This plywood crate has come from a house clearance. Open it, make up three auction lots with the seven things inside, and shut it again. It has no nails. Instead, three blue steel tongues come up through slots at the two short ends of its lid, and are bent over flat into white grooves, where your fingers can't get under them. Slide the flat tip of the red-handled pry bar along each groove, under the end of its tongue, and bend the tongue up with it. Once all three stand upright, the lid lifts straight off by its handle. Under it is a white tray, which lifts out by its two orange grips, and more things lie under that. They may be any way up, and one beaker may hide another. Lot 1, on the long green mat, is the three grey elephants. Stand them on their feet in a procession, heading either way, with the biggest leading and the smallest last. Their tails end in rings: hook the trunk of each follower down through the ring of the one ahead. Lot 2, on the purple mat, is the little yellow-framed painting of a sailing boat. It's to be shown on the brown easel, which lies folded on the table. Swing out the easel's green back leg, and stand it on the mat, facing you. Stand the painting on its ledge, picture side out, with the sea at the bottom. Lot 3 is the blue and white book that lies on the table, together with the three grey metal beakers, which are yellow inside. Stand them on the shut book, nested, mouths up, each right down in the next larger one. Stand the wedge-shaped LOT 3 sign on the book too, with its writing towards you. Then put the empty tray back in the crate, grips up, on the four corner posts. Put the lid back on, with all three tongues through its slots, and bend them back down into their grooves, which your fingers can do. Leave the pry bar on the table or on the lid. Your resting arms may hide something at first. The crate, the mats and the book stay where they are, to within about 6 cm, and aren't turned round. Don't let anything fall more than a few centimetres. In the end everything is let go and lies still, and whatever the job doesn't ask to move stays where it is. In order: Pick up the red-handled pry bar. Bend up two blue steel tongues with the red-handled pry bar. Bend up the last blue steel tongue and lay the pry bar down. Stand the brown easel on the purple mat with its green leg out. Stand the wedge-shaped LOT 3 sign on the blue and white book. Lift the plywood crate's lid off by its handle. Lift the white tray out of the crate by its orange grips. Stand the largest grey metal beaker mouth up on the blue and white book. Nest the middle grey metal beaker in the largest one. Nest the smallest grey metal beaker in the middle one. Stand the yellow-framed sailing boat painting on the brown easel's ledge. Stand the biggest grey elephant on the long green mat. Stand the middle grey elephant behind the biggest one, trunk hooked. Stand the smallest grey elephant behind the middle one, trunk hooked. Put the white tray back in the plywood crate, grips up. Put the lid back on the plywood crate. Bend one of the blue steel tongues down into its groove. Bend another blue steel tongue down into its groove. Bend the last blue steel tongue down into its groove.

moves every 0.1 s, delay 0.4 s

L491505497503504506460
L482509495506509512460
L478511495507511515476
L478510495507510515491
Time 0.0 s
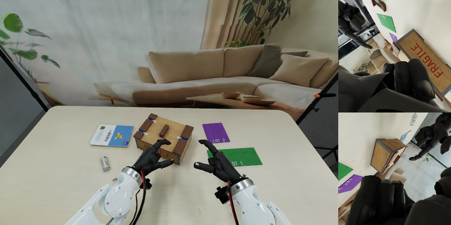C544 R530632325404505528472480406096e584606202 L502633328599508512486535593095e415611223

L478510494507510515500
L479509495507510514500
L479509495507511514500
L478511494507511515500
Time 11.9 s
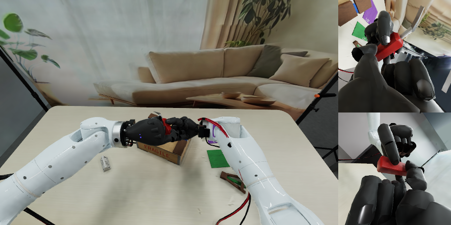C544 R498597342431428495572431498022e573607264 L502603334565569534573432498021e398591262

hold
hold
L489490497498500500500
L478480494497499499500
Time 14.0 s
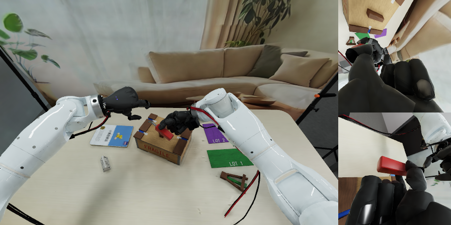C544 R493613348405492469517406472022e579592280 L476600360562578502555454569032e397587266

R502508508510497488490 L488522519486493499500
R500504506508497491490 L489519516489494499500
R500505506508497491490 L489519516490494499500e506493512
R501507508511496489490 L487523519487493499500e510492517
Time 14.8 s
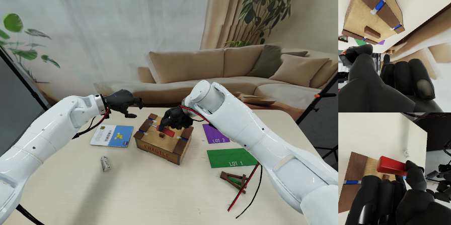C544 R494620354413534465489416446022e579584286 L466617376566574486538484591032e404584276

R499502504506498495490 L491511510494496500500
R500503506508497492490 L496505504497498500500
R501504509512495488490 L499502501
R499501505508496493490
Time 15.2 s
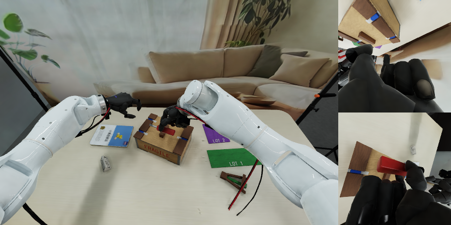C544 R494621356419547466482424437022e578582288 L462624382567571480531497595032e409583281

R499502504507496494490
R501503507509496492490 Le497495501
R499502507509496492490 Le496494501
R499502506509496492490 L499502500
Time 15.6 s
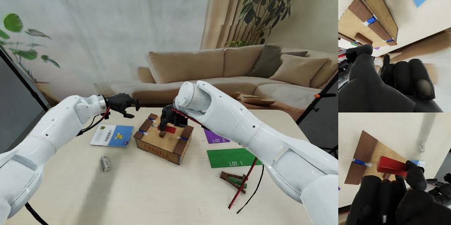C544 R494623358427560468478434428022e577579289 L461625383568571480529500596032e411582283

R500502507509496492490
R500501507509495492490
R500500505506497495490
R499499502503499498490
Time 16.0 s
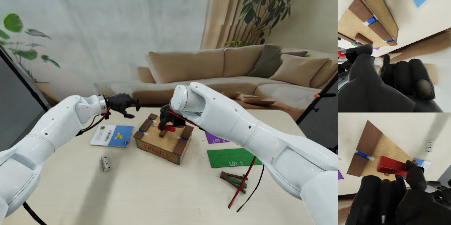C544 R495624360434570472475445421022e577578291 L461625383568571479529500596032e410581284

hold
hold
hold
hold
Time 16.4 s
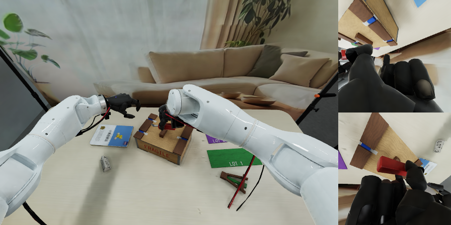C544 R495625362442578476474455415022e576576292 L461625383568571479529500596032e410581284

R500501505506497495490
R501503509512494490490
R500503509513492488490
R500503509513492488490
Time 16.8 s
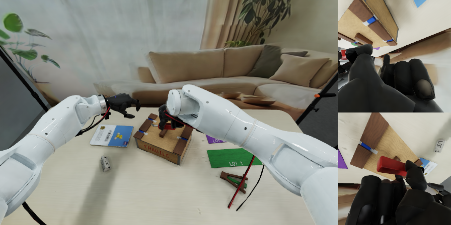C544 R495625362442578477474455414022e576576292 L461625383568571479529500596032e410581284

R500502509514492489490
R500502508513491489490
R500503508513491488490
R500502509513491488490
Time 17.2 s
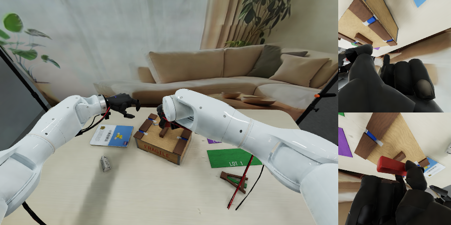C544 R496626367458590488477476406022e575574293 L461625383568571479529500596032e410581284

R499502508513491489490
R500501508513491489490
R499502507512490488490 Le496495501
R499501508512490488490 Le496494501
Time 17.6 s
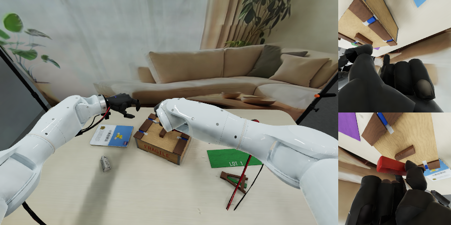C544 R496627371474597502488499401022e574572294 L461625383568571479529500596032e410580284

R499501509512490489490 L499502499
R500501509512490489490
R500502508512490488490
R500502507512490488490e499501500
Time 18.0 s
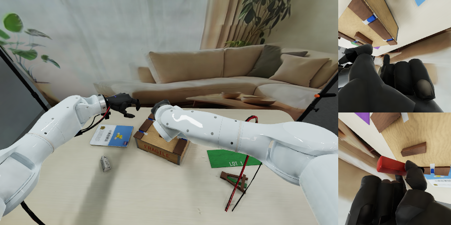C544 R495626375489598518503519402022e573570295 L461625383568571479529500596032e409580284

R499502507511490488490e499501500
R500504507510490489490
R500503507511489489490
R500502507511489488490
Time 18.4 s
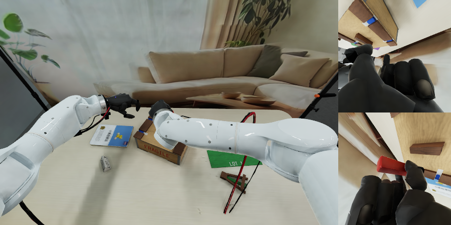C544 R495626378501593536522534409022e572568296 L461625383568571479529500596032e409579284

R500502507510489487490
R499502507510489488490
R499502507510489488490
R500503506510489487490
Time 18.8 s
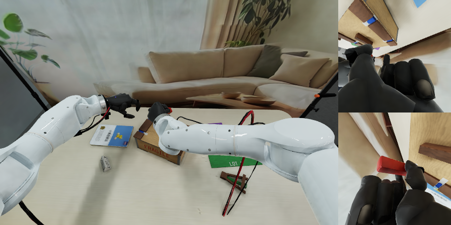C544 R494627381509586551543543420022e571568296 L461625383568571479529500596032e409579284

R500502506510489487490
R499503506510489488490 Le497495501
R499503506510488488490 Le497494501
R500503506509488487490
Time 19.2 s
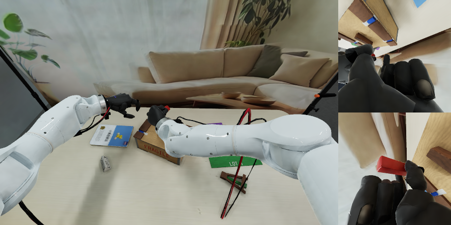C544 R493627383514575565563544436022e570566297 L461625383568571479529500596032e409579284

R502506506506493491490
R501508504503498497490
R500510501502499499490
R500510500501499498490
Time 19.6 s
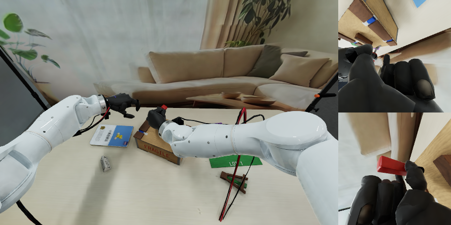C544 R492628385513562577580539455022e569565298 L461625383568571480529500596032e408578285

R501509501501499498490
R500508501501499498490
R501508500
R501504500
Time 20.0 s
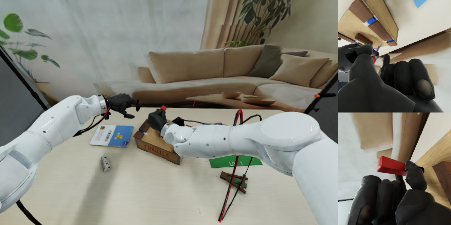C544 R492631386513559580583537459022e567566298 L461625383568571479529500596032e408578285

R501502500
hold
hold
R498504502501502501490
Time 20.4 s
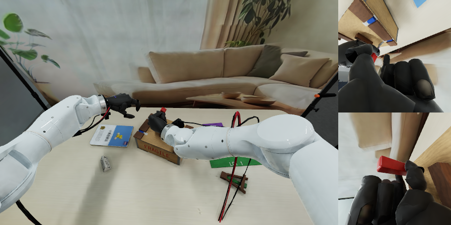C544 R492634386513558580584536460022e566568298 L461625383568571479529500596033e408578285

R497508504501504502490
R493507504500503502490
R493503505
R492501504
R492501504
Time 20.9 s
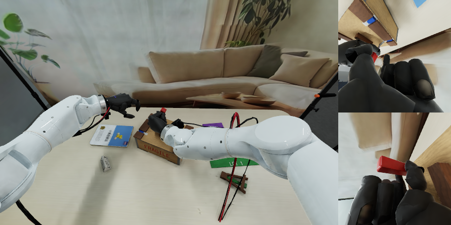C544 R491635387514557581583538458022e564569297 L461625383568571479529500596033e408578285

R494496502502500504490
R498492501504500508490
R497491502505500512490
R497493504506501514490
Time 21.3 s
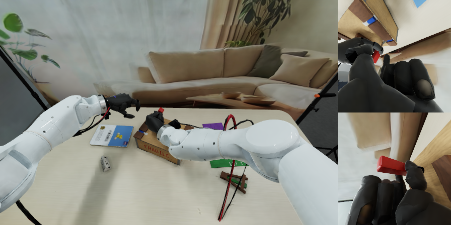C544 R488635389515558580582538457022e561572297 L461625383568571479529500596033e408578285

R495497504505501511490
R493501503503500507490
R495501502501500504490
hold
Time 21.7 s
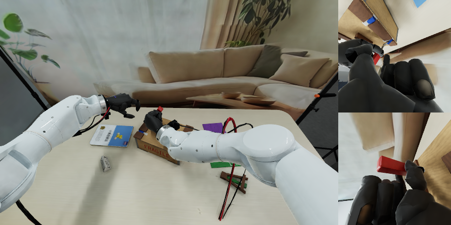C544 R486632390506553585575554461022e559575296 L461625383568571479529500596033e408578285

R498499499
R498499499
R498499499
R498499499
